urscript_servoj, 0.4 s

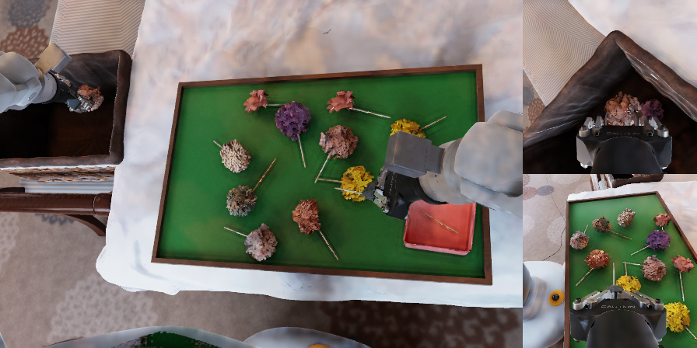R joints -119 -44 57 114 67 -5 -24, 360 -92 168, 0 56 -83, 100 -2 -1, 1. L joints 139 47 -31 -60 -101 9 14, 523 638 29, 28 23 -93, -48 -81 -35, 47. Camera 177 -186 914, 23 34 -91, 23 -93 -28
servoj([-2.0828, -0.7599, 0.9865, 1.9977, 1.1656, -0.0884, -0.4253]) # right
rq_move(253) # right
servoj([2.4322, 0.8141, -0.5344, -1.0424, -1.7558, 0.1547, 0.2408]) # left
rq_move(136) # left

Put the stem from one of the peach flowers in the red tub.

servoj([-2.0345, -0.6984, 0.9074, 1.9754, 1.1033, -0.0850, -0.4719]) # right
rq_move(255) # right
servoj([2.6196, 0.8295, -0.5979, -0.9258, -1.7955, 0.1074, 0.2123]) # left
rq_move(232) # left
